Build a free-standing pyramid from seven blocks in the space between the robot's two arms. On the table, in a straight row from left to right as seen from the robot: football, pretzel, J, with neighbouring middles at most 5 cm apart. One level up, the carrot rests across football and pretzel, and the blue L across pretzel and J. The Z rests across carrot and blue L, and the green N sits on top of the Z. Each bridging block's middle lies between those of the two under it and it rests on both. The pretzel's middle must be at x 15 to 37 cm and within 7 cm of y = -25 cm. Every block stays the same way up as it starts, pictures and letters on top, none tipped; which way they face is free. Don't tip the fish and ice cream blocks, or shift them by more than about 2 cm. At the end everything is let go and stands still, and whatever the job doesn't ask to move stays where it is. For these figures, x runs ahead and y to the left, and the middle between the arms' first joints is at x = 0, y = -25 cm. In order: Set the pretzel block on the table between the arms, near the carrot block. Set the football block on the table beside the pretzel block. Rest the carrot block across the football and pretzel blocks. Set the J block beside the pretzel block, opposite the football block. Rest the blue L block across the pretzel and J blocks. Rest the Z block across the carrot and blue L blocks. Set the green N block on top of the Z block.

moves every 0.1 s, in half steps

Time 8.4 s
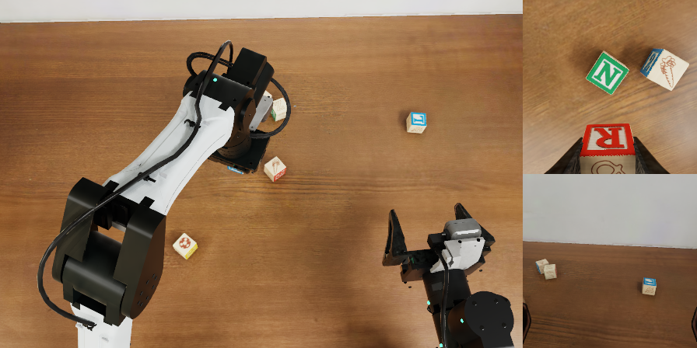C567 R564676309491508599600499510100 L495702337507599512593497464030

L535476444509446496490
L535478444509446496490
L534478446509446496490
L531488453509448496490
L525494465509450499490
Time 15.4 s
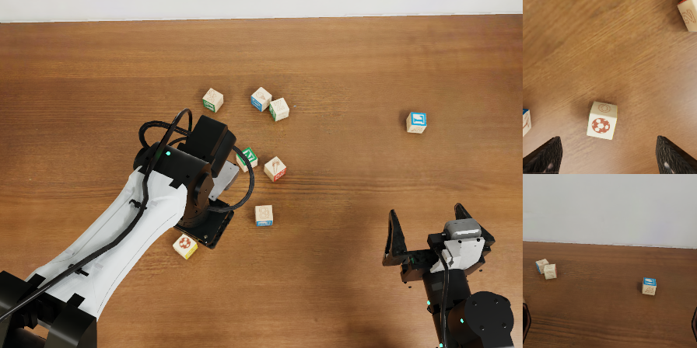C567 R564677309491508599600499510100 L476700309499600508587505450066

L473504477493542497500
L469508475493538497500
L479500483497530495500
L494500487498522494500
L503502493498514494500
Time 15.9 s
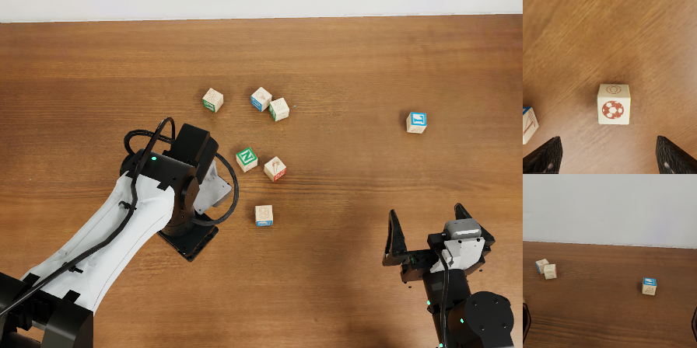C567 R564677309491508599600499510100 L470704305496600502577504436066

L507506496497508492500
L508508497497506492500
L507512496496504493500
L506516494492502495500
L506516494492502495500
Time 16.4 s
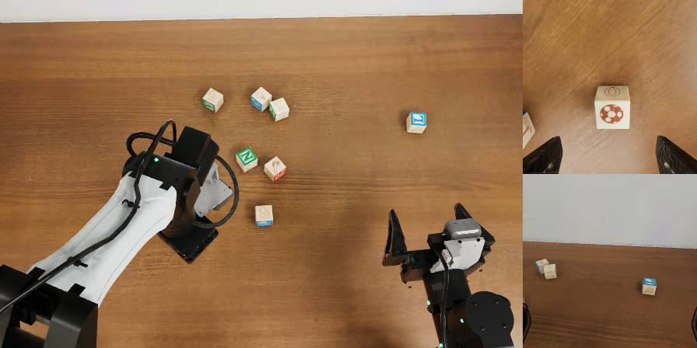C567 R564677309491508599600499510100 L470707305496600500576503435066

L506512494494502494500
L507506496496502493500
L507502496497502492500
L508500497497502492500
L506500498497502492500
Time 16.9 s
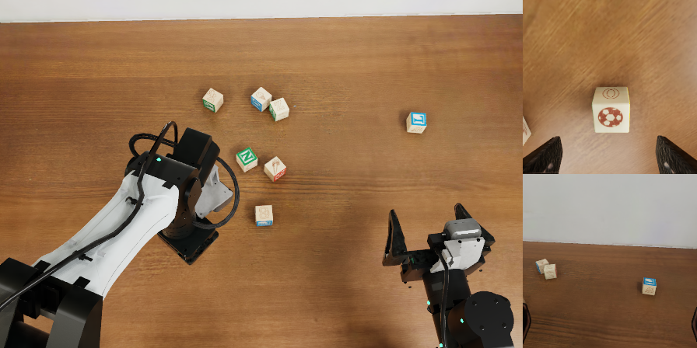C567 R564677309491508599600499510100 L470708305495600499576503435066

L506498498497502492500
L508498497497502492500
L508498497498502494500
L506498498
hold
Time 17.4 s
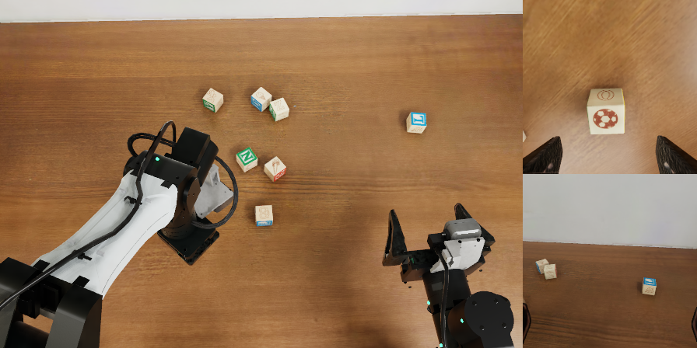C567 R564677309491508599600499510100 L471708304498600498575500434066

hold
hold
hold
L498520501
L497540502501496502500
L496558498
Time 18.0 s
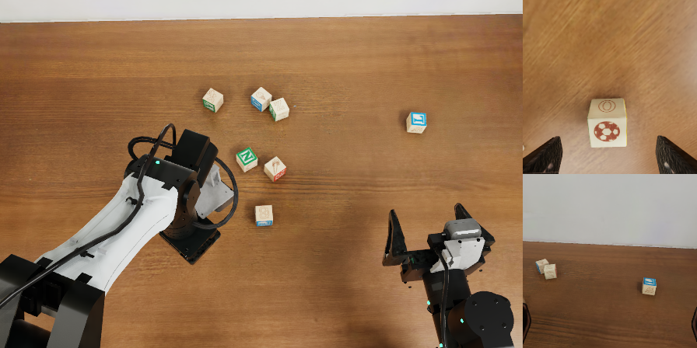C567 R564677309491508599600499510100 L471711306500600500575500434066

L494568494495494503500
L493550493497494502500
L495530492497494502500
L497512495
L499506498
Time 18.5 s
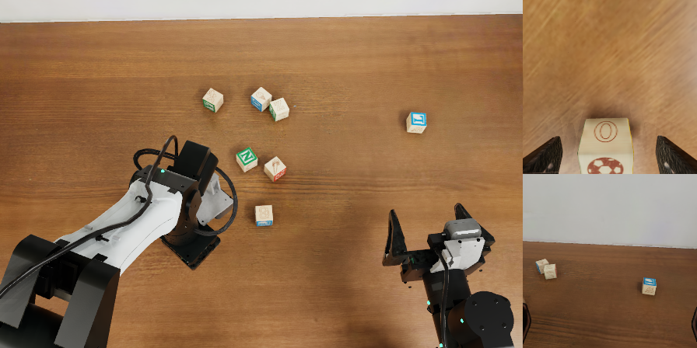C567 R564677309491508599600499510100 L471719305499600499576500435066

L498508497
L498508497
L498508497
L498506497
L499502498498498501460
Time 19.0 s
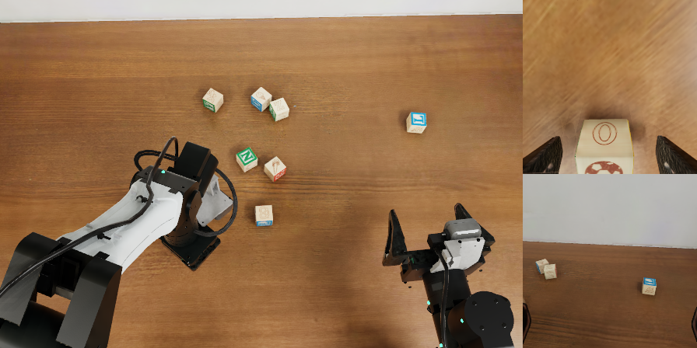C567 R564677309491508599600499510100 L471719305499600498577499436055

L500502500500500500460
L498500501500500500478
L498500501500500500491
L504458514508500497491
L510416529517500493492
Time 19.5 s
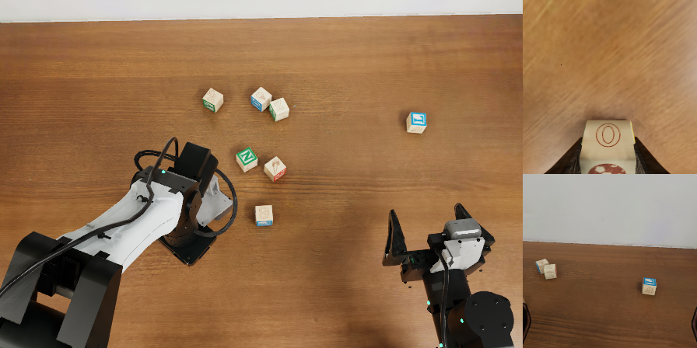C567 R564677309491508599600499510100 L470719304498600496577499436030

L522372541523512492490
L538340559529526490490
L550376558523540492490
L556424549515552497490
L560472537504558502490
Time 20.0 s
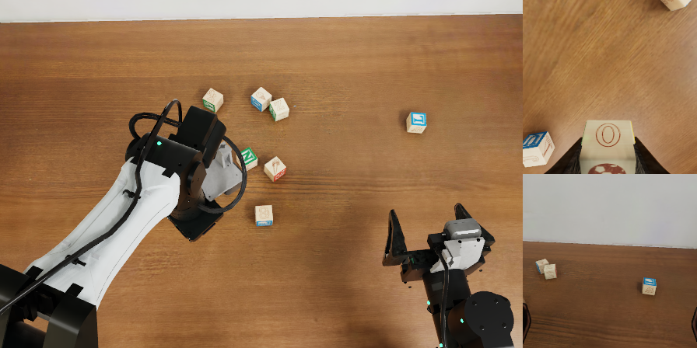C567 R564677309491508599600499510100 L476700312502600505566503425030

L561498534499562506490
L562502536499562506490
L562492536502564503490
L564486539506564501490
L563484538507564500490
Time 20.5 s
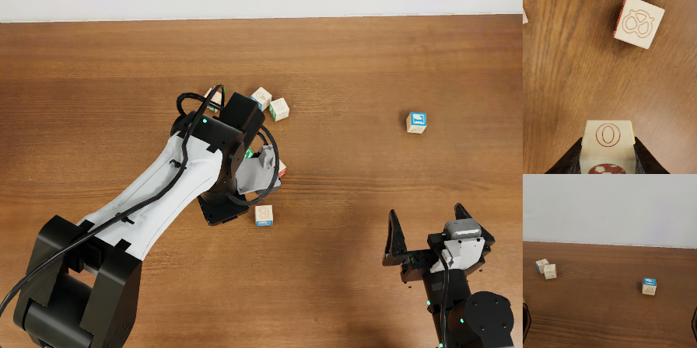C567 R564677309491508599600499510100 L487703318500600501536501407030

L559492535507562500490
L553498530504560499490
L541496523504548499490
L525500510503532501490
L516500502503520501490
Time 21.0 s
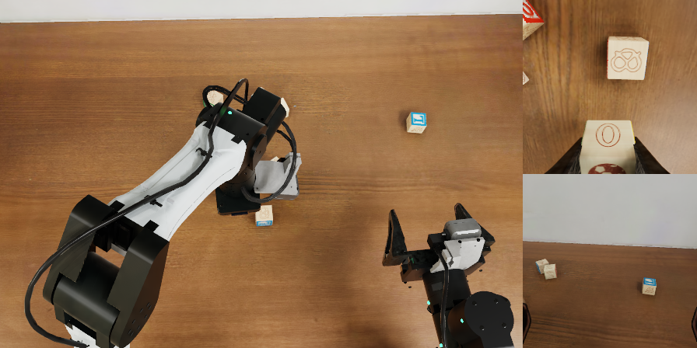C567 R564677309491508599600499510100 L493705321500600500511500401030

L511502498501514502490
L507506493498510501490
L506512491497510502490
L504516488497508502490
L503518486497508502490
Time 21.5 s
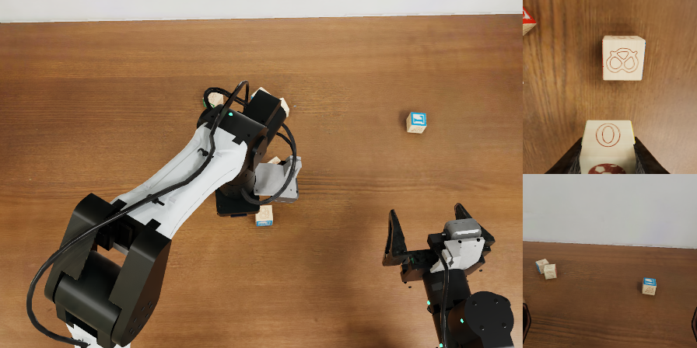C567 R564677309491508599600499510100 L492707321499600499509499400030

L503516486497508502490
L505510490497508502490
L507506493498508501490
L507502493498508501490
L507502496500508500490
L508502495500508500490
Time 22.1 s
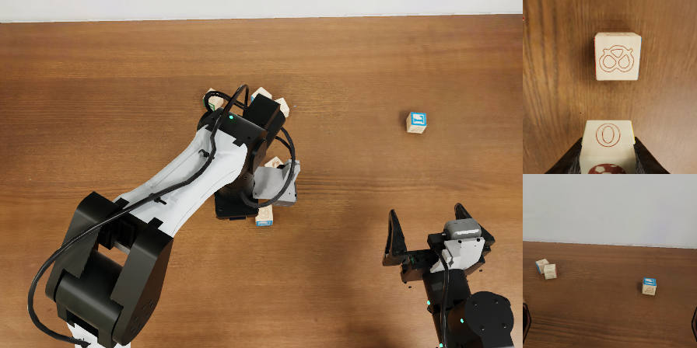C567 R564677309491508599600499510100 L492708320499600498508498400030

L507502493500508500490
L507500496500506500490
L503500498
hold
hold
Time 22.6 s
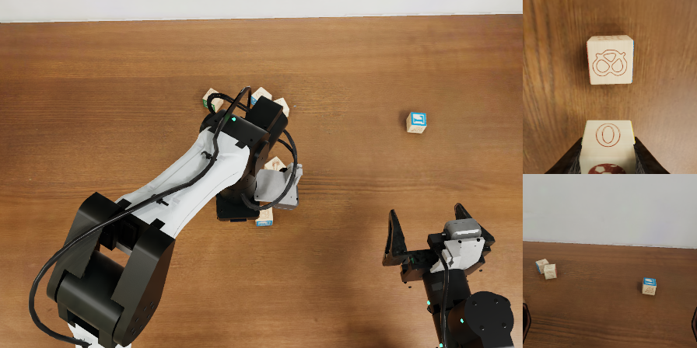C567 R564677309491508599600499510100 L493709319499600498505498400030

L503514498
L503530498
L504544495497500502490
L502550492495498503490
L500540493
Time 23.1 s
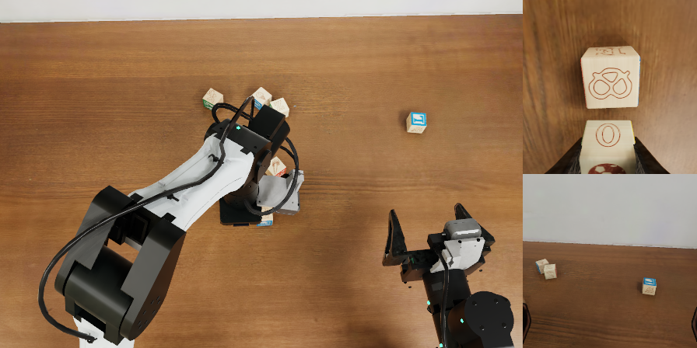C567 R564677309491508599600499510100 L494715319499600498504498400030

L498526494
L508512502502498499490
L520506506505498497490
L516504502
L506504498
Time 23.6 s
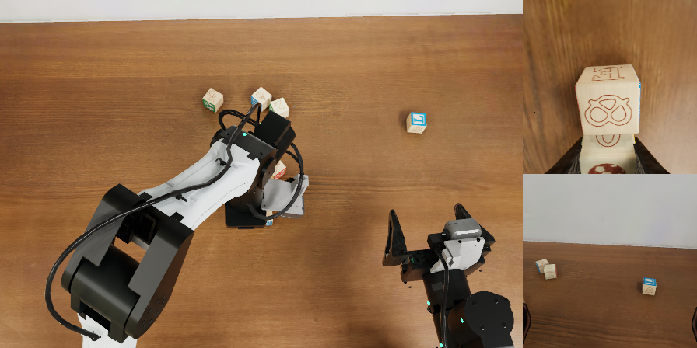C567 R564677309491508599600499510100 L496717319500600500502500400030

L500504500
L498504501500494500490
L500502500500494500490
L497502499498494501490
R496478501502498499466 L495512496497496502490
R491458504502498499466 L494522494493496504490
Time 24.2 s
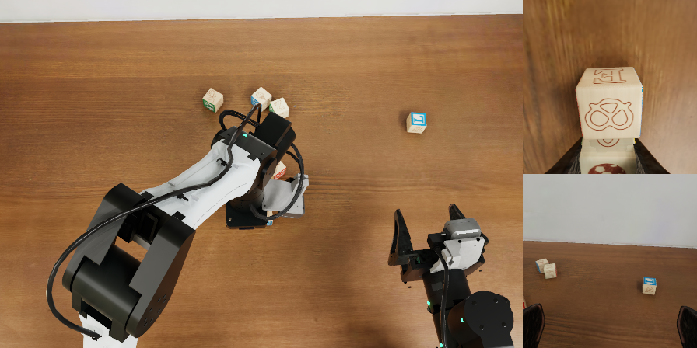C567 R563677309490510599600499510074 L496719319499600499504499400030

R477460515490494495484 L496518493495498503490
R465462527481490489500 L496510498
R456482538471490485500 L497506499498498501537
R452490543470492484500 L499504498498500501537
R449494546473492484500 L499504498498500501521
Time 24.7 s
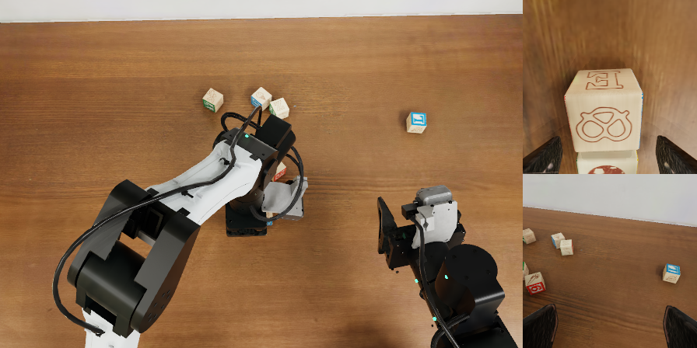C567 R554677315483533593598495520066 L496720319498600498505498400066

R451496549473494484500 L498500501
R457498545476494485500 L503470508503500498500
R460500538478494488500 L508442516508500495500
R464498533482494490500 L516418525513500491500
R465496530483494489500 L510392534520492487500
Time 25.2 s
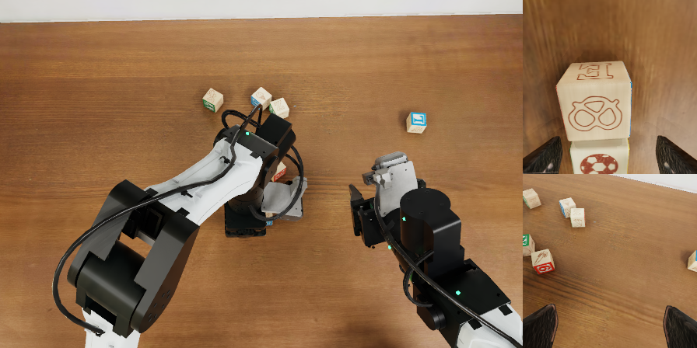C567 R545682322482555582596491528066 L495718318497600496505496400066

R463496531485494491500 L500374533522486486500
R463498531483494492500 L489366531522480486500
R473492525490496495500 L492392532518484488500
R466496529486494493500 L467420519515476490500
R457502533480490492500 L444440506510470493500
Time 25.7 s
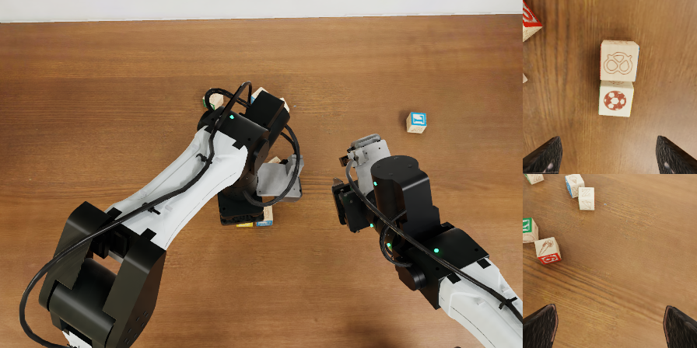C567 R540686327483568571594489533066 L493703320501600502515502401066

R459502532483490492500 L440450496508470495500
R453506533480488492500 L432462494507466496500
R445512536475486490500 L426474496505464497500
R435516543469484489500 L413478499505458497500
R432520542467484490500 L411478499506456498500
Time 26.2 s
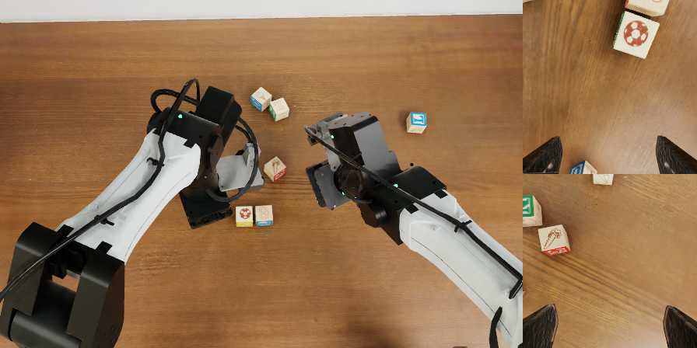C567 R532692333487584552590488541066 L477701318500600501538501408066

R430516543470484491500 L413476502508456497500
R429516542470482491500 L414476504509456496500
R431516540467482490500 L412478505511454498500
R429516542467482490500 L414478504509454499500
R429518542468482492500 L414480504509456499500
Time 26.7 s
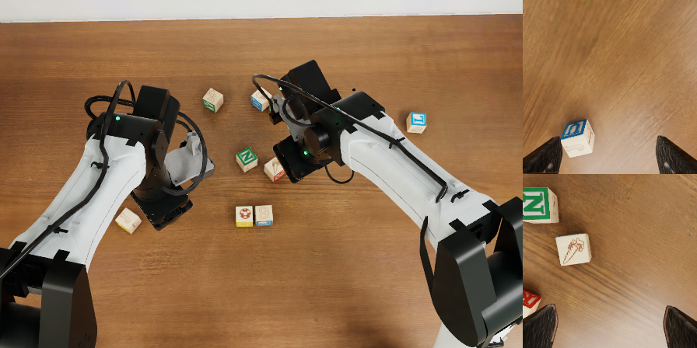C567 R521697341494596526585492551066 L460701317500600501564501423066

R428520540468482492500 L414482504509456499500
R447512528481486496500 L440482503509470499500
R455516522484488498500 L452490503507474500500
R465514513482488498500 L456498502507474500500
R467520515482488498500 L451502501506472501500
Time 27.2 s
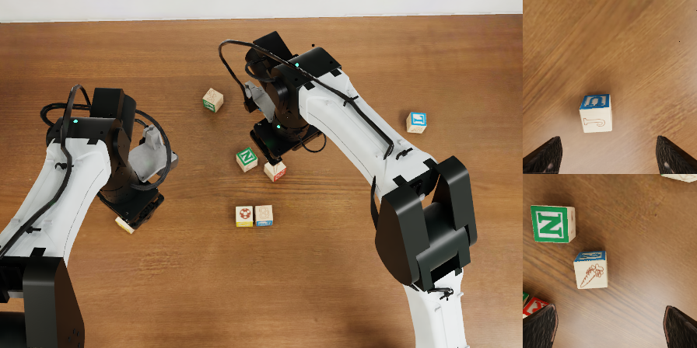C567 R514701346498600509582496557066 L448703317500600501579501438066

R472520509486490500500 L465498501506480501500
R480522499490492499500 L479504501503488501500
R486520493494494502500 L488510500500494500500
R491522489494494499500 L489514498498496501500
R495526484492496498500 L491518497496496501500
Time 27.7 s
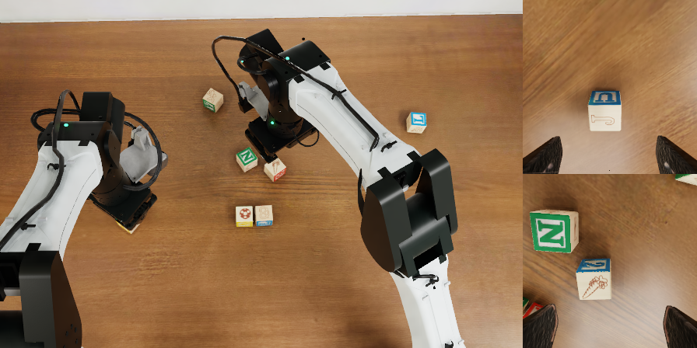C567 R512703347499600504581498559066 L446705317500600501582500443066

R495530482492496498500 L492518495
R497536481491496497500 L492516498496498501500
R497536481491496497500 L492514498
R496534483492496498500 L493514500
R495530484492496498500 L491506501
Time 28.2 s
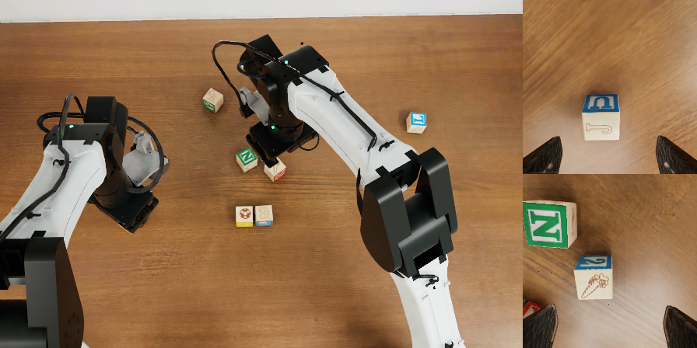C567 R513706345501600502581498559066 L446709316500600498582499443066

R494526487494496499500 L492502498
R492522488494496499500 L491500501
R494522487494496499500 L491498501
R494520487494496499500 L491498501
R494520487494496499500 L491498501
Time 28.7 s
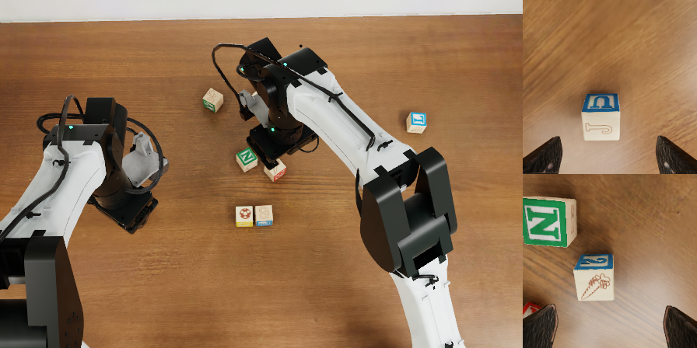C567 R513707344501600501580499560066 L446709316500600498583499444066

R495516492496496501500 L494498502
R497512495 L497498502
R499508498
hold
hold
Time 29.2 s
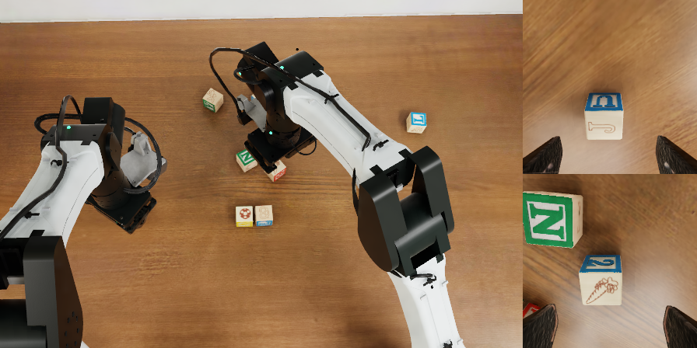C567 R512709343501600499579500561066 L445709316500600498583499444066

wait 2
R497518499
R494538499500498500500
R491552494499496498500
R491558489496494498500
R495540492
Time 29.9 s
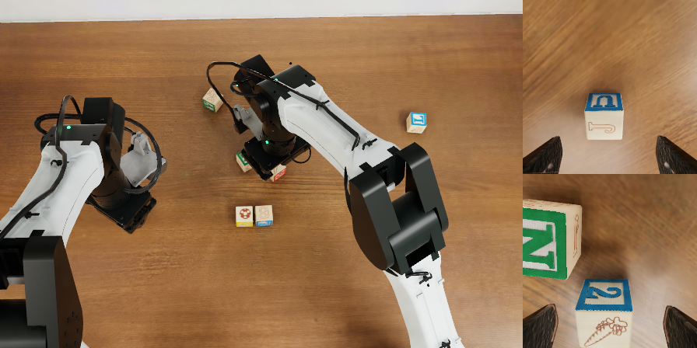C567 R511718343500600499578500562066 L445709316500600498583499444066

R498522494
R500506500
hold
hold
hold
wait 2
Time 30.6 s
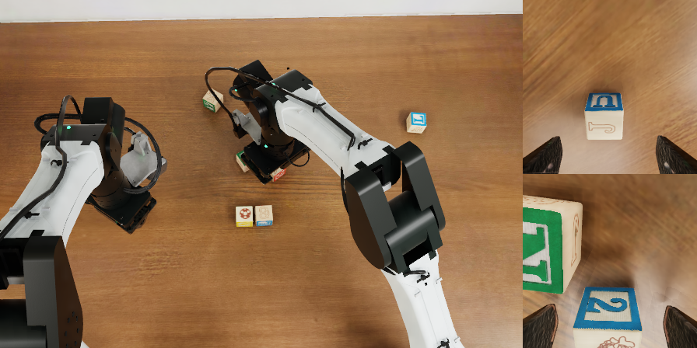C567 R511719343501600499578500563066 L445709316500600498583499444066

R500500500502500499460
R500500500502500499460
R500498500500500500476
R500496500500500500491
R492452513507500503491
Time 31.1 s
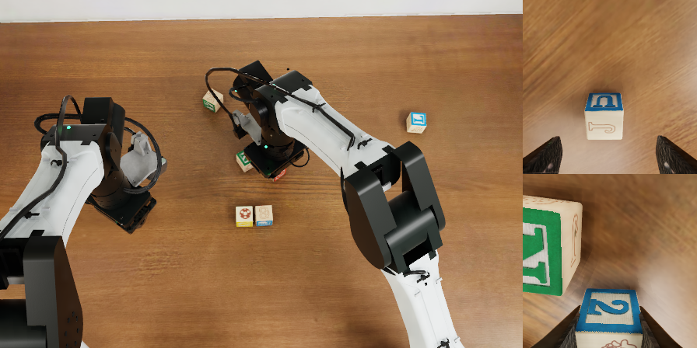C567 R511720343501600499578500563030 L445709316500600498583499444066

R485408524514500507491
R479368516517510511490
R477338505519518511490
R479348478517532511490
R476368463519542514490
